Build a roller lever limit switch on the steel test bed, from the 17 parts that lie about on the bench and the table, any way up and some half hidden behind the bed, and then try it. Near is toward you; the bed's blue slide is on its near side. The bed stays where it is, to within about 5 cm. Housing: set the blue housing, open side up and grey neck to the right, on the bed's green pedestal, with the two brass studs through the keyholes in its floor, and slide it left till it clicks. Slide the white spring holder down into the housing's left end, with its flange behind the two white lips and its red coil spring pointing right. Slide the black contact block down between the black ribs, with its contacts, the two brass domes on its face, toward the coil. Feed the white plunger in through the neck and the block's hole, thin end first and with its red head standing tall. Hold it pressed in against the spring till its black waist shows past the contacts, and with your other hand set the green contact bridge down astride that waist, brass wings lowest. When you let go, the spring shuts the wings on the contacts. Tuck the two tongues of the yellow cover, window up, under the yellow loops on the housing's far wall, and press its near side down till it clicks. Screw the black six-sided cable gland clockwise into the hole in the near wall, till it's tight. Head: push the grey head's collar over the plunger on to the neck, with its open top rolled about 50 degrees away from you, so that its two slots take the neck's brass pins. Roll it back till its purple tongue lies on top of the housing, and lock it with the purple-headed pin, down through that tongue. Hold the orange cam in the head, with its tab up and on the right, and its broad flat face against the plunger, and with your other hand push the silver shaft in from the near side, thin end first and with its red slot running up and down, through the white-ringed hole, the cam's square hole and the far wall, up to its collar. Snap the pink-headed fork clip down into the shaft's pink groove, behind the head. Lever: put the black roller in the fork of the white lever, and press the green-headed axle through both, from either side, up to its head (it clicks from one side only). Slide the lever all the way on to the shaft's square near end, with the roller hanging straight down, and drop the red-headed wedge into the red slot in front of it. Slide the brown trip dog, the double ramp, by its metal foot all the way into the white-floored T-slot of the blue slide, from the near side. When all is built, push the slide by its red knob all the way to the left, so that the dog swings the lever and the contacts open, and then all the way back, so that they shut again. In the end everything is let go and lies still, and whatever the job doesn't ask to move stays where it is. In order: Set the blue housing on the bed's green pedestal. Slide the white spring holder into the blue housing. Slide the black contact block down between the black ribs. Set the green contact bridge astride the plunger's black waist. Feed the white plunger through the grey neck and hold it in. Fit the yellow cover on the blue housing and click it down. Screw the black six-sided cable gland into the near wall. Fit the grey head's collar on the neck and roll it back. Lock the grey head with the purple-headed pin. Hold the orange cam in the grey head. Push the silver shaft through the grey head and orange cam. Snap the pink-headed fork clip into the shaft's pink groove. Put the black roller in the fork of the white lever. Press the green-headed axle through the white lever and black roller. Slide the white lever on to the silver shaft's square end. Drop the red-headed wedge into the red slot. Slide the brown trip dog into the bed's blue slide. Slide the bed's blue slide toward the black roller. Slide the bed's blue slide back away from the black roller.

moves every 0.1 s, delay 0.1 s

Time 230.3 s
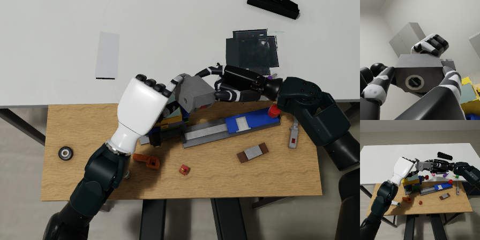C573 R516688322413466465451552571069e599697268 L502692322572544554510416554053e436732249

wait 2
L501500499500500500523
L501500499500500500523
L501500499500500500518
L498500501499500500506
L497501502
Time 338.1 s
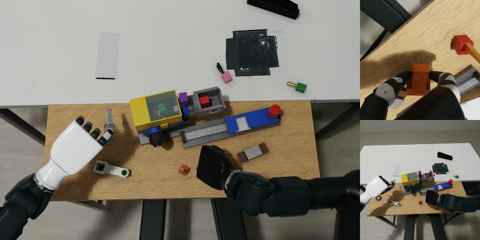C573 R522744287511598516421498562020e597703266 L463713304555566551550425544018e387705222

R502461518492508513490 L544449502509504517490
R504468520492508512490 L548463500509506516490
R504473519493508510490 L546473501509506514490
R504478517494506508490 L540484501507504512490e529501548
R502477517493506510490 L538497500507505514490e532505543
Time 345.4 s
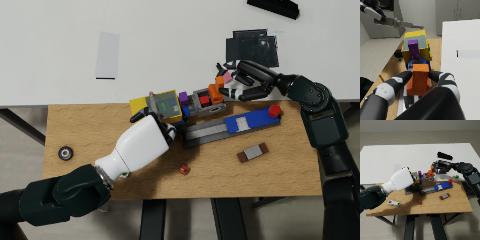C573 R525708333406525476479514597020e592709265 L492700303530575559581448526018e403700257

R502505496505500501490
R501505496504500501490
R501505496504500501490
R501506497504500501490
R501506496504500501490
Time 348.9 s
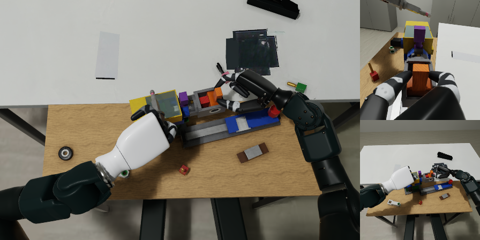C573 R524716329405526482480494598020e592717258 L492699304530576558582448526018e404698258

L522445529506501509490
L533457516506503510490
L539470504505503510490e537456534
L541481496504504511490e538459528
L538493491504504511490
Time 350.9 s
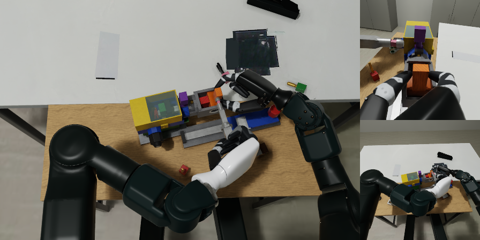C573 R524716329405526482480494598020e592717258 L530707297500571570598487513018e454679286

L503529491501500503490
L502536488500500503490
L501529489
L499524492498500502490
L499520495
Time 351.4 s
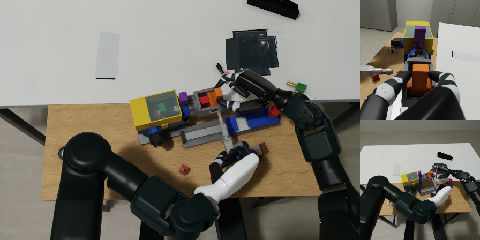C573 R524716329405526482480494598020e592717258 L531719293499570571599490512018e457687284

L500518495
L500516495
L500513495500500501490
L500509496
L500506500e498509497
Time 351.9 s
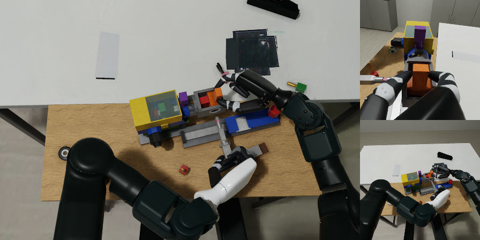C573 R524716329405526482480494598020e592717258 L531725292497570571599491512018e457692283

L499504505
L498503507
L496502508
L497502506
L498502503
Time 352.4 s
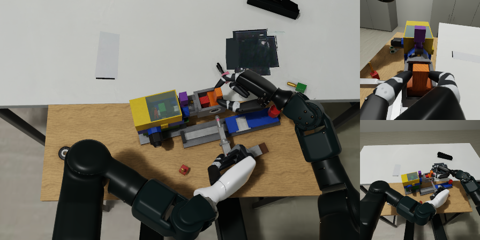C573 R524716329405526482480494598020e592717258 L531726294498570571599491512018e455693282

hold
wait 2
L499500503
L498500506
L497500507500500501490
L497500507
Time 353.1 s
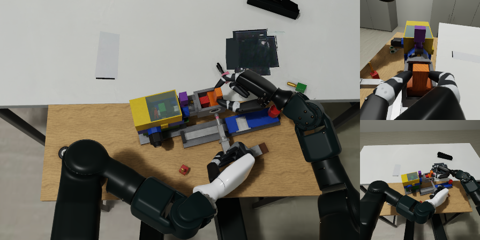C573 R524716329405526482480494598020e592717258 L531727295498570571599491512018e454693282

L498500507
L498499507
L498500506
L498500504
L498500503
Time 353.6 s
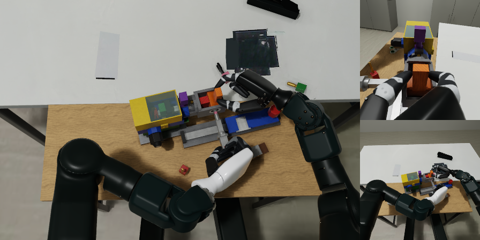C573 R524716329405526482480494598020e592717258 L530727298498570571599491512018e452692282

L498500503
L499500504
L499500504
L499500504
L498500505
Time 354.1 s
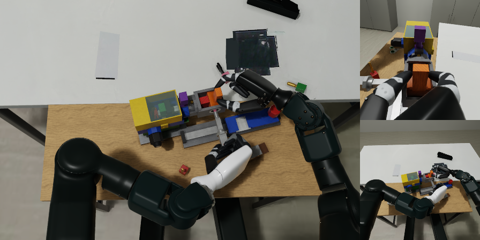C573 R524716329405526482480494598020e592717258 L529727300498570571599491512018e451691282

L498500506
L497500506
L497499507
L498499508
L498499507
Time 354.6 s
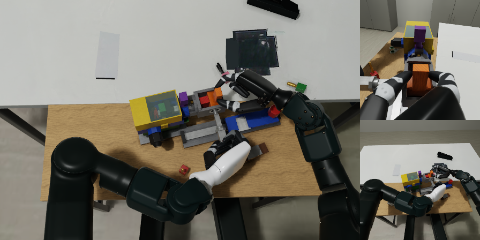C573 R524716329405526482480494598020e592717258 L529727302498570571599491512018e449691283

L498500507
L498500507
L497500507
L497499506
L498499507
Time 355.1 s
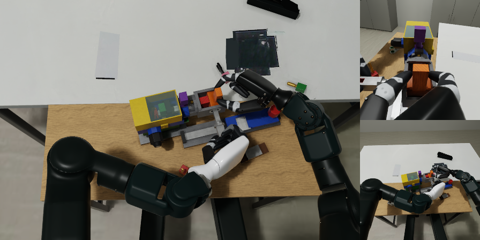C573 R524716329405526482480494598020e592717258 L528727305498570571599491512018e448690283

L498500506
L498500507
L498500507
L498499507
L498499507
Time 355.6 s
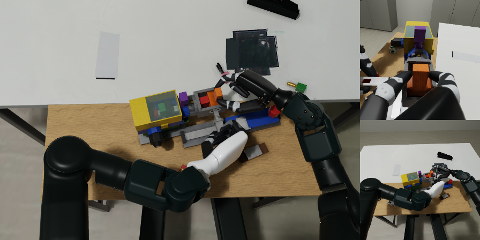C573 R524716329405526482480494598020e592717258 L527727308498570571599491512018e447689283

L497499507
L498499507
L497499506
L497499507
L496499508
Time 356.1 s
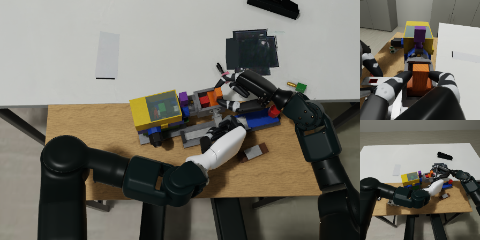C573 R524716329405526482480494598020e592717258 L527727311498570571599491511018e445688283

L496499509500499501490
L496499508
L497499508
L497499507
L497499507
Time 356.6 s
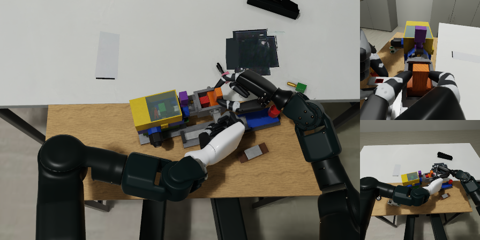C573 R524716329405526482480494598020e592717258 L526727313498570571599492511018e444687283

L497499507
L497499507
L497499506
L500500500500500500490
hold
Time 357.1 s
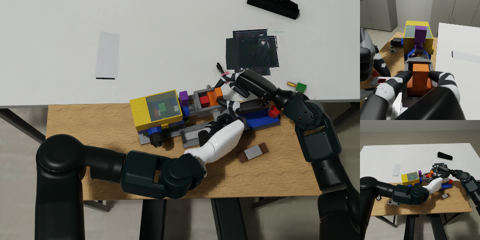C573 R524716329405526482480494598020e592717258 L526727314498571571599492511018e444686283

hold
hold
L499499500
L499499498
L499499498
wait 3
L498499501
L498499502
L498499503
L498499504
L498499505
L498499505
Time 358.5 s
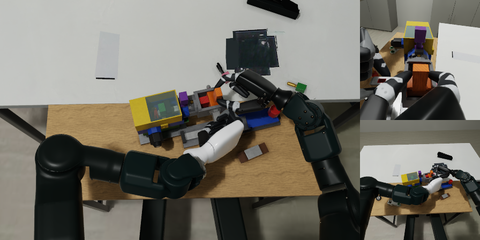C573 R524716329405526482480494598020e592717258 L526727314499571571599492510018e443686283

L498499505
L498499505
L497499505
L498499505
L498499505
L500500500500500500490
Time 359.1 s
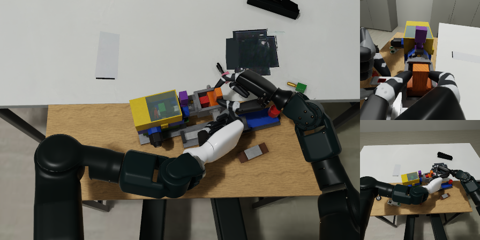C573 R524716329405526482480494598020e592717258 L526727314499571570599492510018e443686283

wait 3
R500500500
R500501499
R500501499500500500529
R500500500500500500529
R499500500500500500518
R500500500500500500505
hold
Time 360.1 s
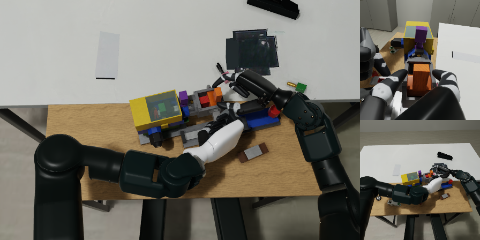C573 R524716329405526482480494598037e592717258 L526727314499571570599492510018e443686283

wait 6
L501500500
L501501499
L501501499500500500529
L501500499500500500529
L501501499500500500517
L502501497499501500505
L502501497
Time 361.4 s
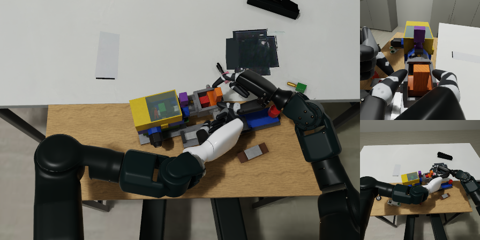C573 R524716329405526482480494598037e592716258 L526727315498571571599492511034e443686283

L502501497
L501501498
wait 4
R510497502 L501492491
R521494504499501499500 L501483482
R526498508499508495496 L496479481498499492500
R527503511499515492500 L492481484496498485500
R522509509499517491500 L480487488494496482500
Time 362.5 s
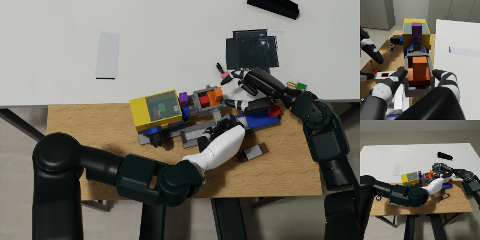C573 R530715331405529487486496599037e595716257 L526721308503572569598486510034e441686283

R520516507497517491500 L472491490494495482500
R516519507497516491500 L468492490494495481500e453531472
R513520508498516491500 L466493490493495481500e453535465
R510520508498516492500 L462495489492495482500
R507521508498516492500 L460495490493495482500
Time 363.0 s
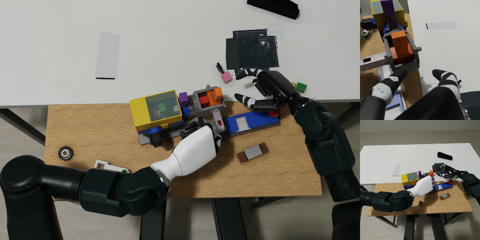C573 R539722337411544514516500599037e599719252 L514715303523575562589458519034e423696272

R504522508498515492500 L459495491493495482500e454526452
R502522508498515493500 L458497491492495482500e458528446
R499513505499509496500 L471501494494495489500
R497513505498509496500 L470501495495495490500
R501517509498513493500e446527492 L469495492495496485500e474514455
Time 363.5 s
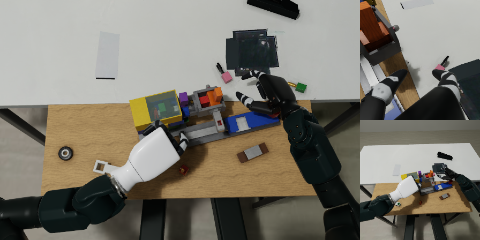C573 R544731342424556533539498592037e594723250 L499712299540573555573439529034e404705253

R491516502497508499500 L472497496496496490500e482516460
R475522498495506501500 L470502494494495490500
R485524504496511496500 L467498492494496485500
R488516504498508499500 L471499496496496490500
R479517503497507500500 L469502496495495491500e489509460
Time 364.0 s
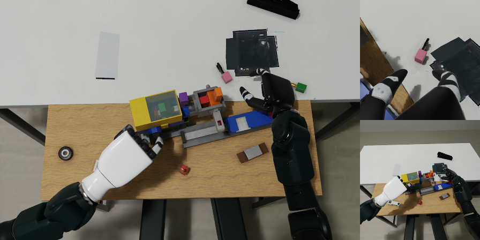C573 R548737347440565547557494582037e577730249 L488708296554567551558426535034e395708238

R486520509497511495500e448502499 L467497494494496486500e490510453
R485515506498508498500 L472499496496495489500
R473510504499502501500 L469503496495495490500
R479509507499502500500 L466498493494496486500
R488509505e474495502 L471501496496496491500e494499469
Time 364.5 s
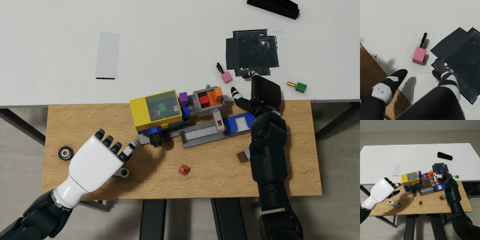C573 R544746350450569552568493573037e559732248 L474705293566557549538419544035e389709220

R492503502e477497499 L470503496495495491500e496500468
R489500499 L467499494494496485500
R491501499 L473501496495496491500
R496501499 L471503496495496492500
Re486498498 L468498493494496486500
